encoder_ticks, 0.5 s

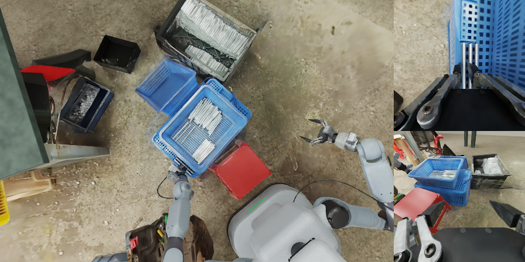R joints -134 51 108 122 52 -35 -51, 296 -447 520, 74 32 -60, 38 -93 -3, 101. L joints 143 48 -73 -92 -150 9 -27, 552 214 254, 36 -14 -92, 15 -97 21, 15. Camera 573 59 1728, 6 -4 -100, -63 -78 0
525,2633,3281,3438,2642,1655,1462,101,3677,2589,1222,1000,340,2153,1739,15

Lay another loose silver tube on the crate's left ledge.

525,2633,3281,3438,2642,1655,1462,101,3629,2553,1202,970,354,2210,1713,15
